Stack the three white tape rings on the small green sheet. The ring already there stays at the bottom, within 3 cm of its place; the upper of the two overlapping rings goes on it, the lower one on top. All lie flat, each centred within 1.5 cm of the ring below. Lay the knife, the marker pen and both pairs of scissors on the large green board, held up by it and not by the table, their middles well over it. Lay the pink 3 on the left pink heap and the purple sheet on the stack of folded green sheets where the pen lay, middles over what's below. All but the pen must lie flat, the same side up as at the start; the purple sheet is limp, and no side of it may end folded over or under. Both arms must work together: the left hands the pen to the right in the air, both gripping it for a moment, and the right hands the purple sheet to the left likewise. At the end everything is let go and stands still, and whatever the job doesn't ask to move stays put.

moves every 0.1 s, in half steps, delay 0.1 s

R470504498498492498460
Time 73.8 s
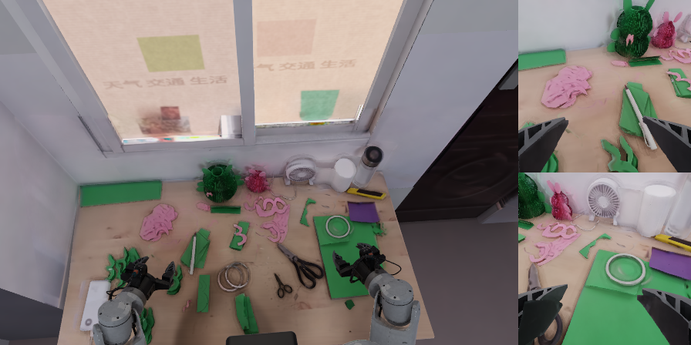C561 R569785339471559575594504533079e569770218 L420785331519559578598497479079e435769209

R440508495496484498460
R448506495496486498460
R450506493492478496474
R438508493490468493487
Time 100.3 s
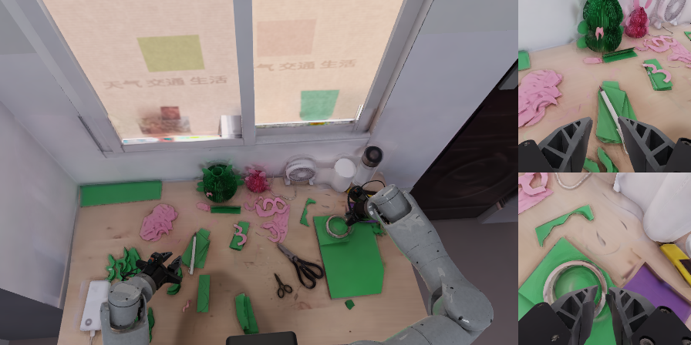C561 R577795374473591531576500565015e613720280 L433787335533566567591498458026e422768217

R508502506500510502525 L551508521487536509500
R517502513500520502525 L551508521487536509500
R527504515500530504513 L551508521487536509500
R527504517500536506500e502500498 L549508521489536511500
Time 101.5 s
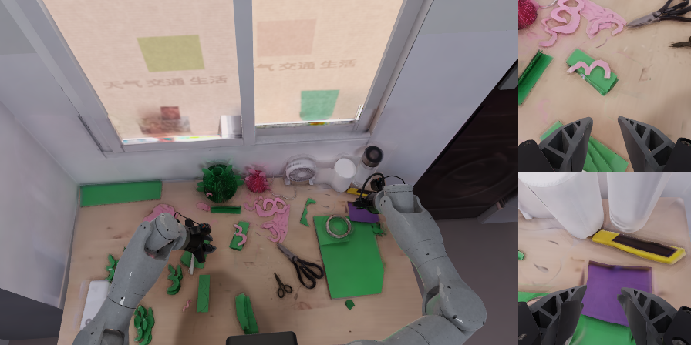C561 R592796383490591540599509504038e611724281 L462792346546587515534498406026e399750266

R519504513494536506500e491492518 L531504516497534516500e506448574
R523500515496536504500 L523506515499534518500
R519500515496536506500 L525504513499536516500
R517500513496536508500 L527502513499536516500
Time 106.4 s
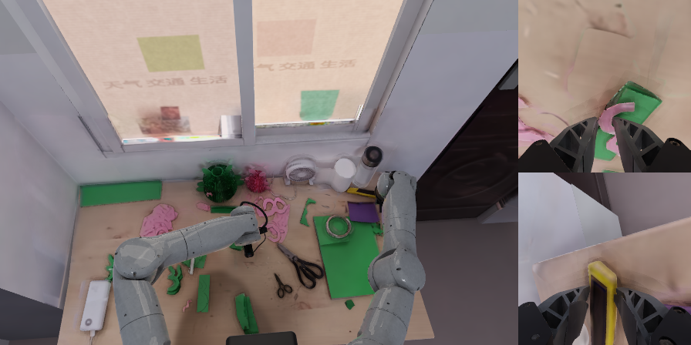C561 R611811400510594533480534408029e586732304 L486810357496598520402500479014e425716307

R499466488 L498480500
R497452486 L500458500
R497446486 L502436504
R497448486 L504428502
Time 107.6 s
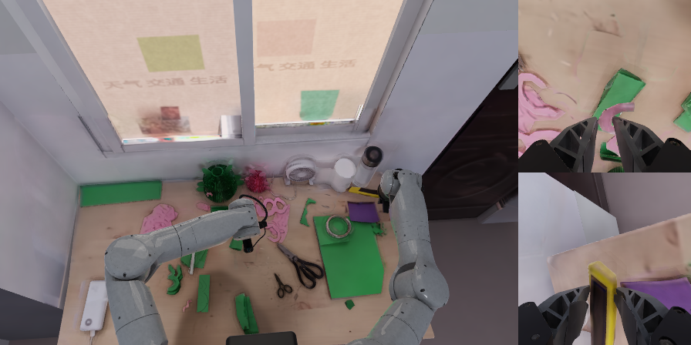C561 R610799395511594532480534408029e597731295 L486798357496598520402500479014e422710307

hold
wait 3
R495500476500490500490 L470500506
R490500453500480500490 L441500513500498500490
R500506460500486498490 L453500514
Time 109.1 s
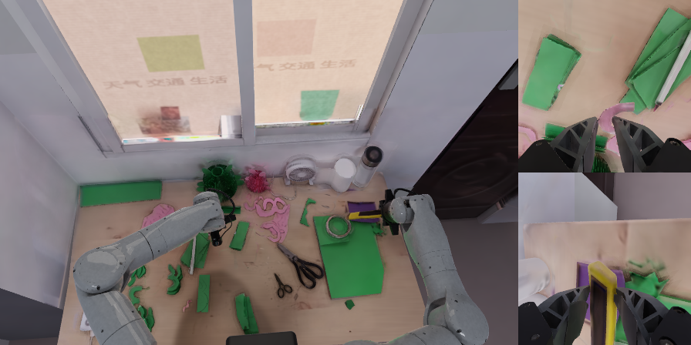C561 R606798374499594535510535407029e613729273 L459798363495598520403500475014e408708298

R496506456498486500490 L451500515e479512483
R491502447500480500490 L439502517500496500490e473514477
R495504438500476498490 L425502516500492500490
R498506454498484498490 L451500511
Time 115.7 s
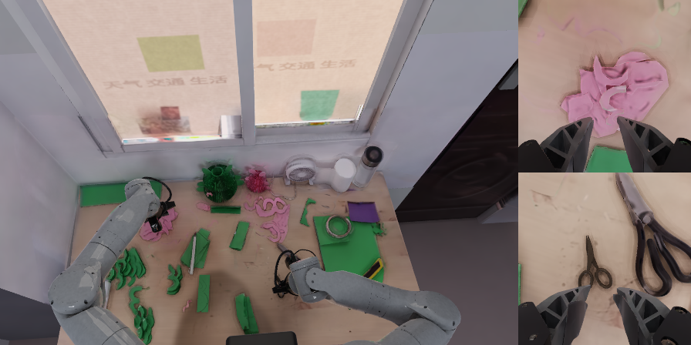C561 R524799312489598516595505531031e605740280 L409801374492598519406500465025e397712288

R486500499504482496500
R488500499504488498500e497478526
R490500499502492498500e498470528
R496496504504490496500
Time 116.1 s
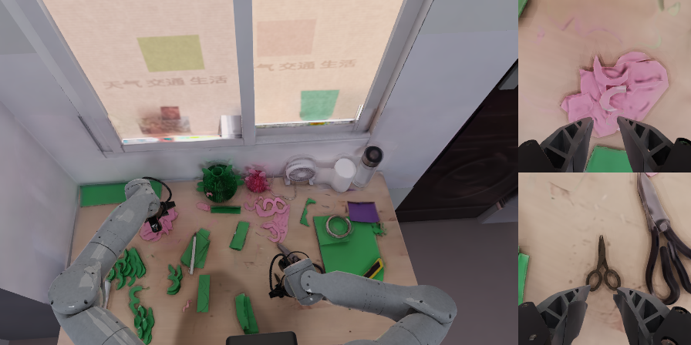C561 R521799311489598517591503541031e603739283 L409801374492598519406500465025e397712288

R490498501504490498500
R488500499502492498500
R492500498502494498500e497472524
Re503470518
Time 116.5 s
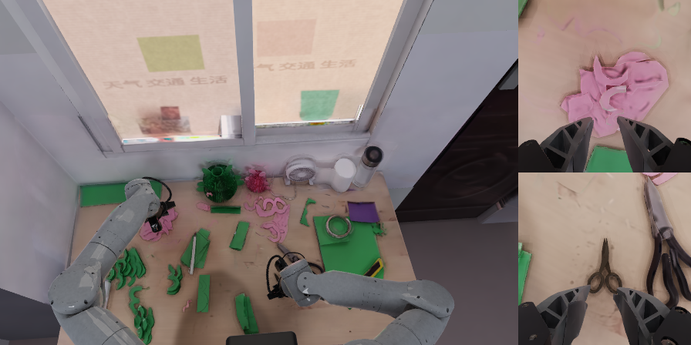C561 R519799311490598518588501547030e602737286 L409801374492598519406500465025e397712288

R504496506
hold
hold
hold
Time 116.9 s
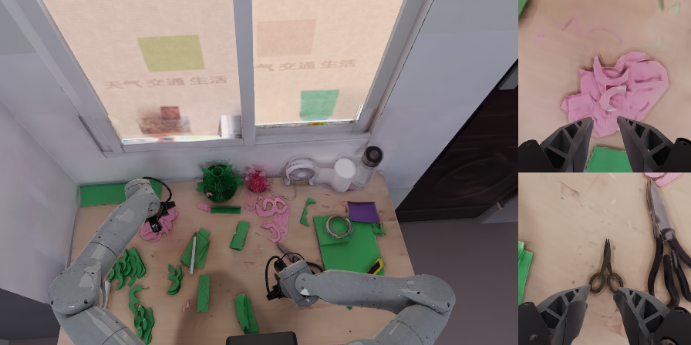C561 R519799311490598518588500548030e602735288 L409801374492598519406500465025e397712288

R497522512
R493544524
R493550520
R493544514e489500513
R496532508e493492514
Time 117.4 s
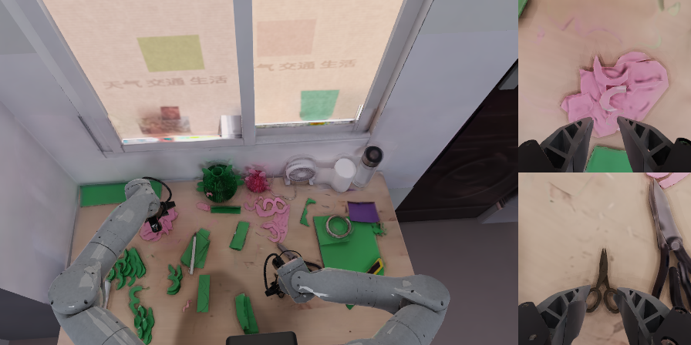C561 R517806316490598519588500548030e600737289 L409801374492598519406500465025e397712288

R499522510
R498522506
R498524502
R500514496
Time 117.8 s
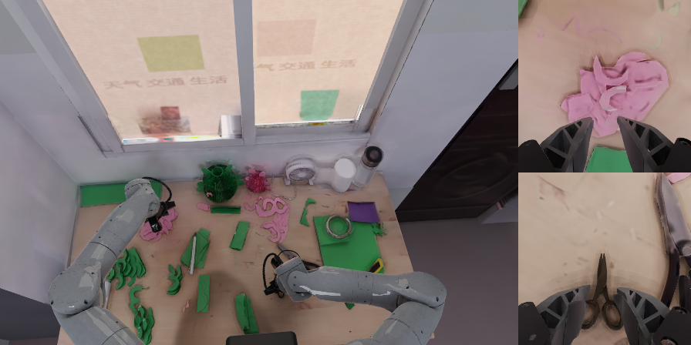C561 R517811317490598519588499548030e599736290 L409801374492598519406500465025e397712288

R500504496
R498502498498500500469e500488508
R498502498498500500469e499486510
R500500504500498500484
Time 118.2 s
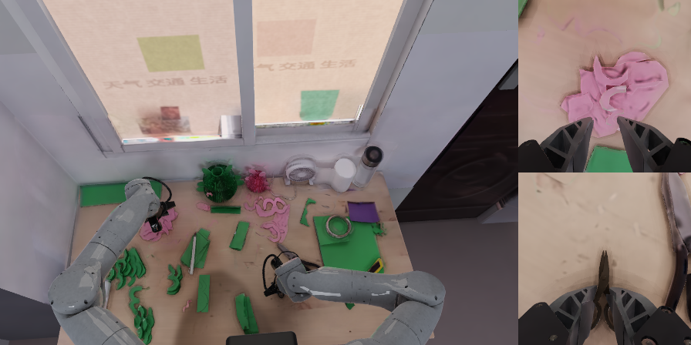C561 R517812317490598518588500548015e599736291 L409801374492598519406500465025e397712288

R500500500500500502486
R500500500500500500486
R500500498500500500486
R500480500
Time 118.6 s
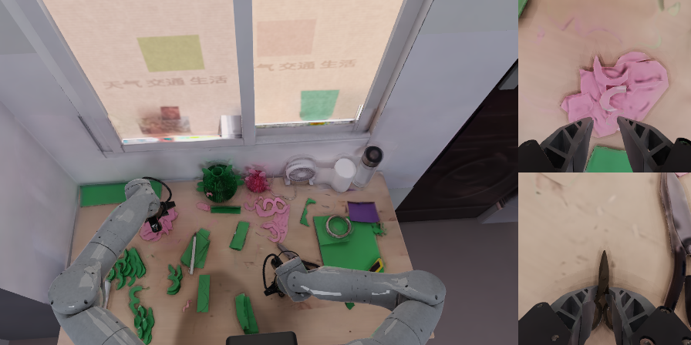C561 R517812317490598518588500548015e599735291 L409801374492598519406500465025e397712288

R500458500
R500438506
R498430506
R498456508
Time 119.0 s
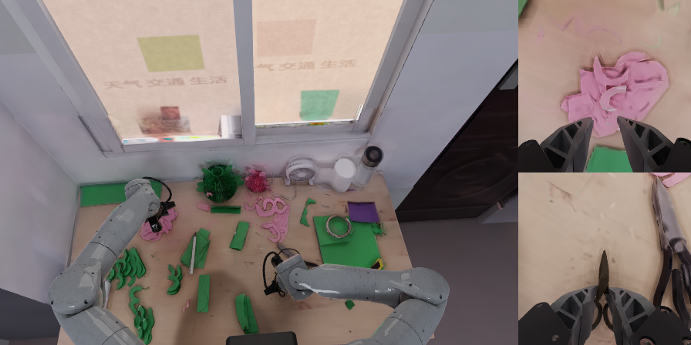C561 R517804316490598517588500548015e600732292 L409801374492598519406500465025e397712288

R500484506e502480508
Re502486504
hold
hold
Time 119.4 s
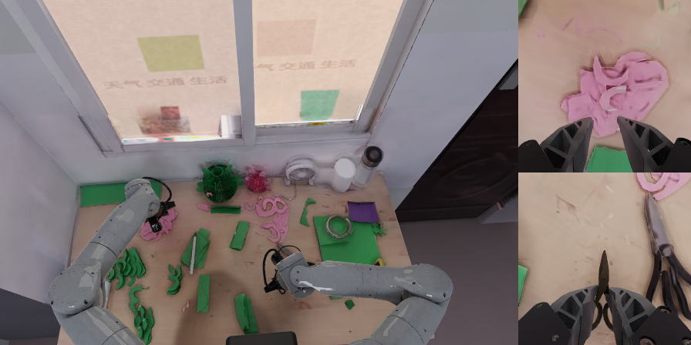C561 R517800317490598519588500548015e600729293 L409801374492598519406500465025e397712288

hold
R514500507500510500490
R527500515500520500490
R541500524500528500490
R551500529500534500490
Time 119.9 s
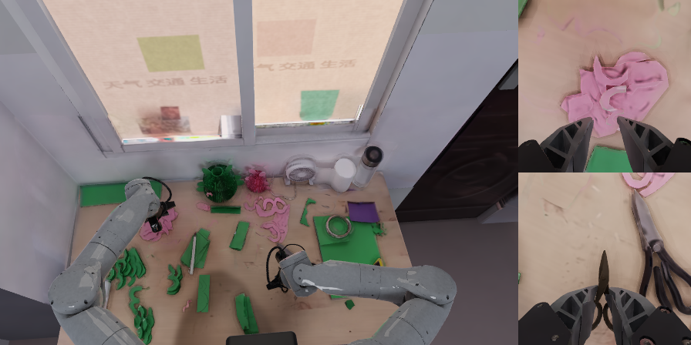C561 R521800319491598519592500539015e602728292 L409801374492598519406500465025e397712288

R554500531500538500490e523472483
R554500531500538500490e521472487
R554498533500536498490
R554500531500536498490
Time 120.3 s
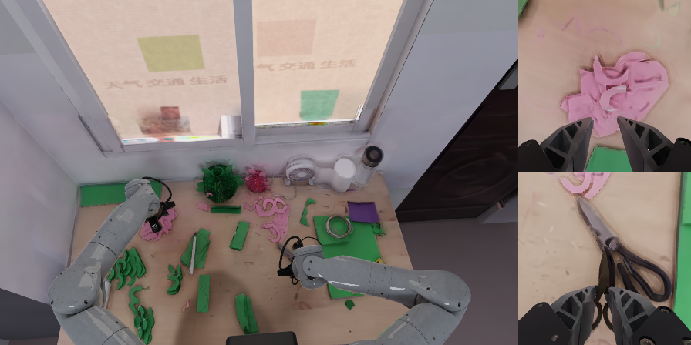C561 R531800324497598520599501513015e607724288 L409801374492598519406500465025e397712288

R554500533502536498490
R554500533502538500490
R554500531500538500490
R555500529500538500490
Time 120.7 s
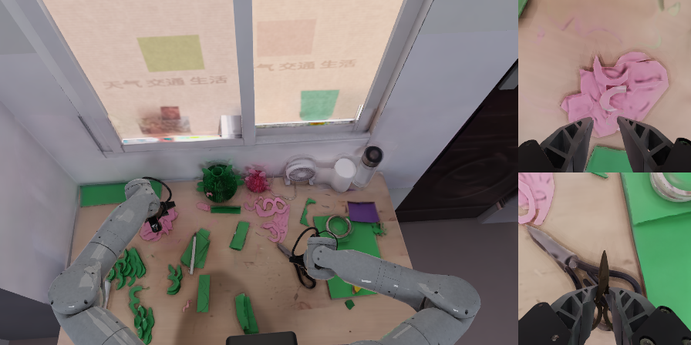C561 R542800331503598521599500486015e610722284 L409801374492598519406500465025e397712288

R554500531500536500490
R555500529500536500490e508482494
R554500531500538498490e506482496
R554498533500538498490
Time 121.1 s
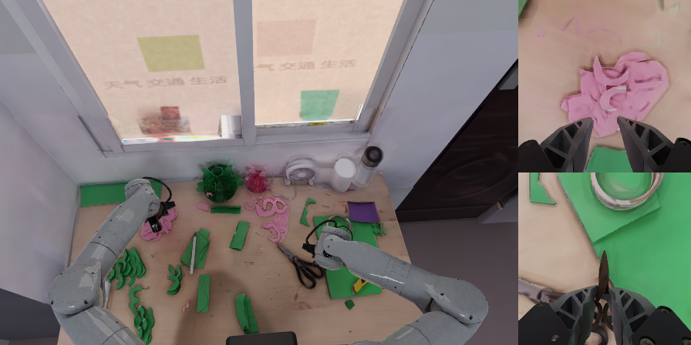C561 R553800336508598519592500460015e612720282 L409801374492598519406500465025e397712288

R554506531500536500490
R554514531502536500490
R535538520502524500490
R516556507500510500490
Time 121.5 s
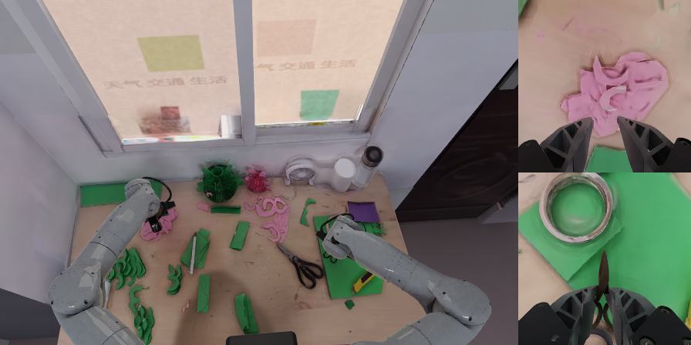C561 R563802343512598517579501438015e612719281 L409801374492598519406500465025e397712288

R504550498
R502534498
R500514500
R500504498
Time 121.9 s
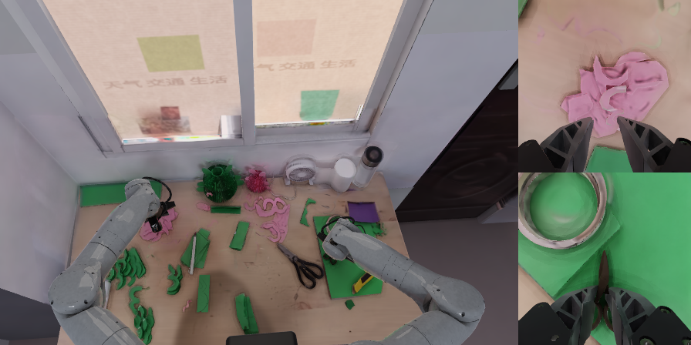C561 R564810343513598516577501436015e611721282 L409801374492598519406500465025e397712288

R500502500500500498514
R500502500500500498512
R500502500500500500508
hold
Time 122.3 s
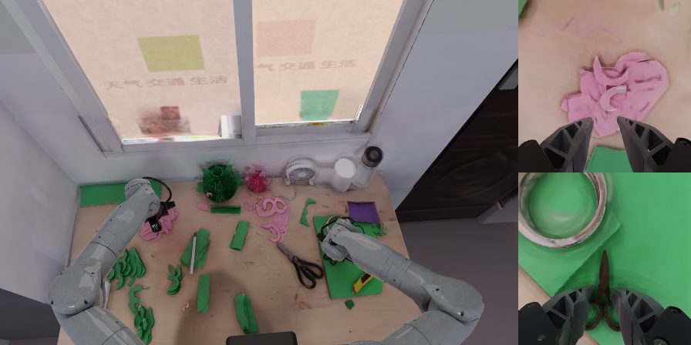C561 R564811343513598516577500436025e611721283 L409801374492598519406500465025e397712288

R502482500e504484500
R500462500e506478498
R500444506
R500442504
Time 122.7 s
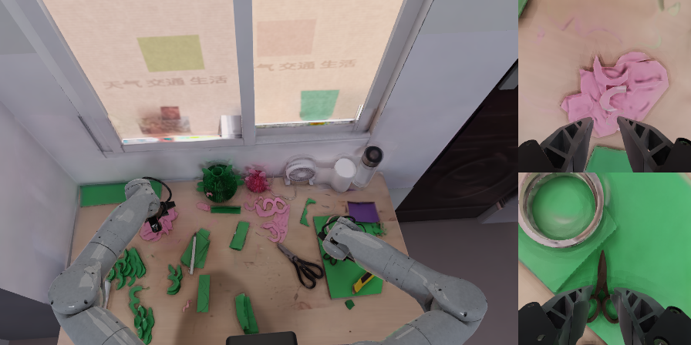C561 R564806342513598515577499436025e612719282 L409801374492598519406500465025e397712288

R500464506
R498486506
hold
hold
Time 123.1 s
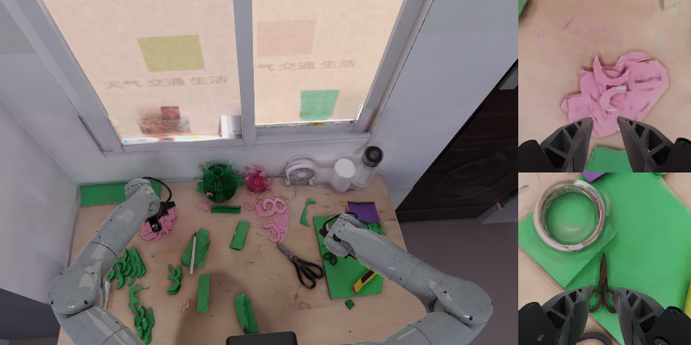C561 R564801343513598516577500436025e612717281 L409801374492598519406500465025e397712288

R491498489500490500512
R481498477502480500512
R478498469502470498507
R476500465502462498500
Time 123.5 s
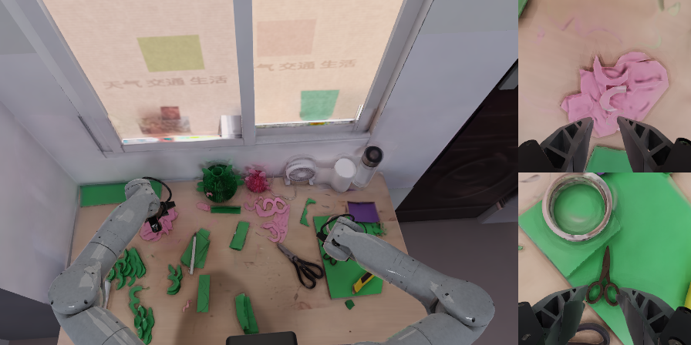C561 R562800340512598518583500444036e613717280 L409801374492598519406500465025e397712288

R476500467504460498500
R480502467502462498500
R480502469502462500500
R482500471502462500500
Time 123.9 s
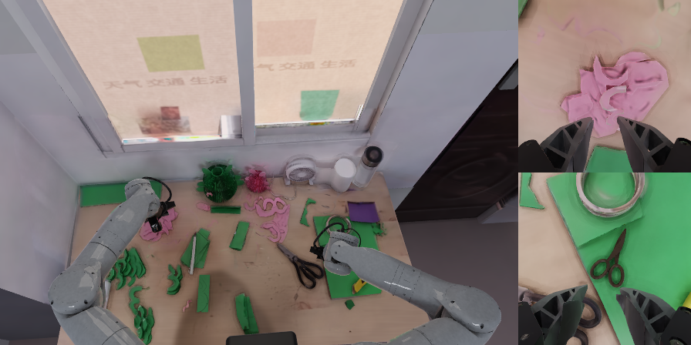C561 R557800334507597524596500471036e615716276 L409801374492598519406500465025e397712288

R484500471502462498500
R483500473504462500500
R485502475504462500500
R487502475502462500500
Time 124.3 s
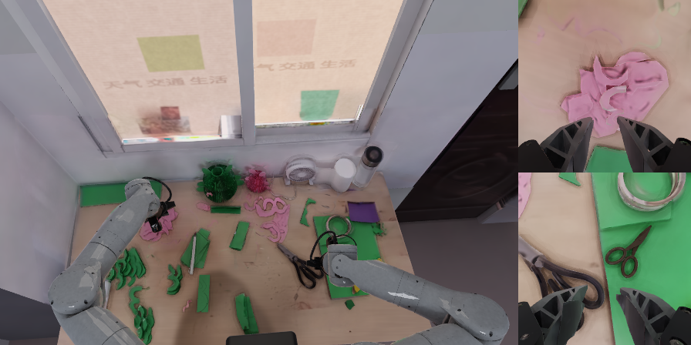C561 R553799329500596528600500499036e617714272 L409801374492598519406500465025e397712288

R487502477502462500500
R489502479502462500500
R489502479502462502500
R489500481502464502500
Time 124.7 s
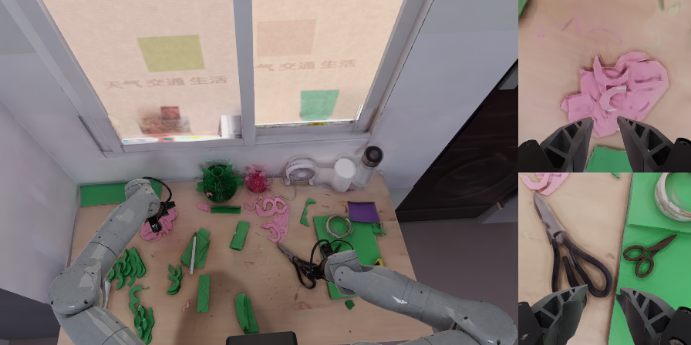C561 R550799325491595529596500529036e619713268 L409801374492598519406500465025e397712288

R491500481502464500500
R493502484502464500500
R497502488502478500500
R499502490500482502500
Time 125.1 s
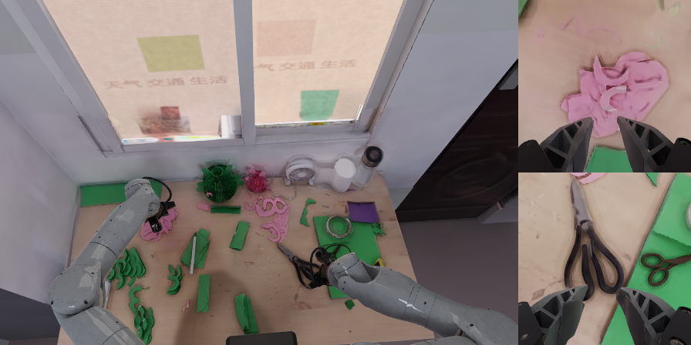C561 R548799322483595528585500552036e620712264 L409801374492598519406500465025e397712288

R495502490500476502500
R498502492502478500500
R496500492502480500500
R497500490500482502500
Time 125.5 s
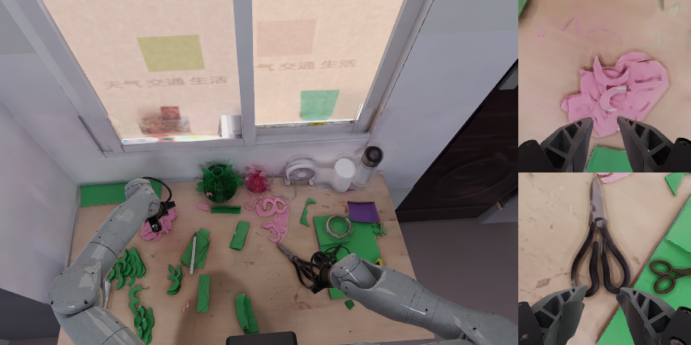C561 R547799321478594526575500566036e621711261 L409801374492598519406500465025e397712288

R496500492500486502500
hold
hold
hold
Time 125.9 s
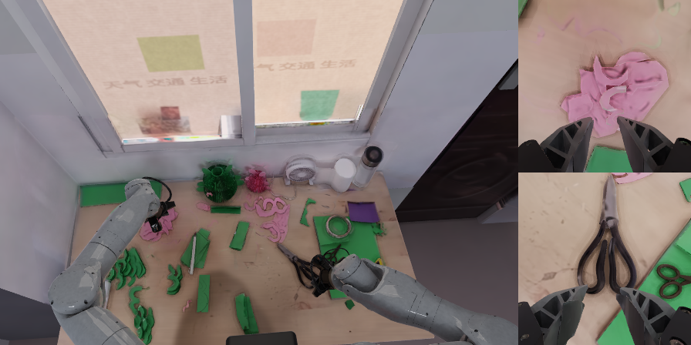C561 R547799319475594524570500571036e621711261 L409801374492598519406500465025e397712288

hold
R491520510
R481540521
R477544519
R481540515
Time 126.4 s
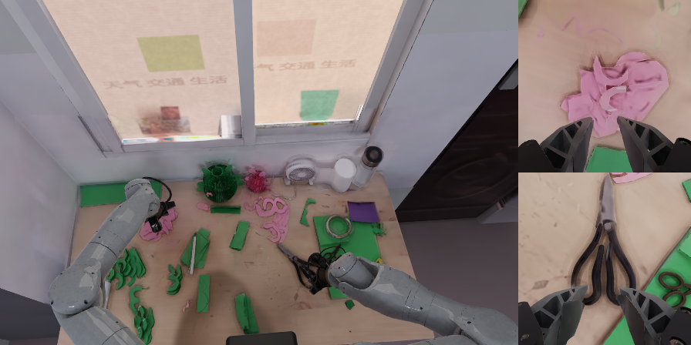C561 R545804323475594525570500571036e620713265 L409801374492598519406500465025e396712288

R487532509 L523496483500504500500
R492526506 L548492467500508500500
R496514502 L537492476500506498500
R498514500 L537492476498508498500
